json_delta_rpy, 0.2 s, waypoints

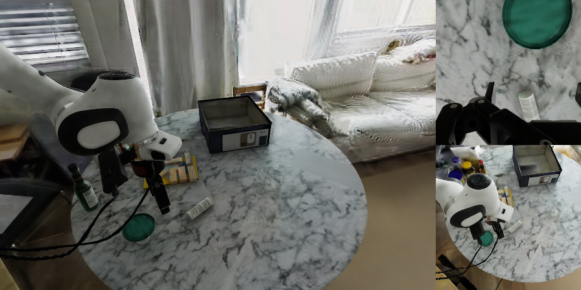R 479 -178 118, 2 -7 -100, 42 90 -5, 89. Camera 230 -571 602, 65 51 -57, 60 -80 -2

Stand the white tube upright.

{"arm": {"position": {"x": 50.4, "y": -9.2, "z": -9.0}, "rotation": {"roll": 4.8, "pitch": 7.7, "yaw": 5.9}}}
